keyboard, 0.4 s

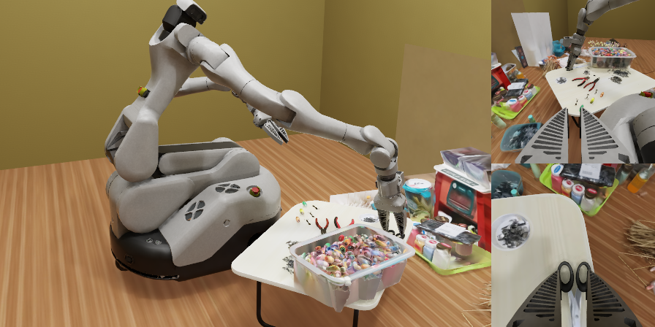R 522 871 1692, 24 95 21, 82 -8 -57, 47. L 155 672 2117, 52 53 -67, -79 0 -61, 21. Base. Head -54 47. Camera 895, 0 34 94, 100 0 0

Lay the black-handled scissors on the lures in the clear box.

R> a4 r50 w5 q2 l1 x45
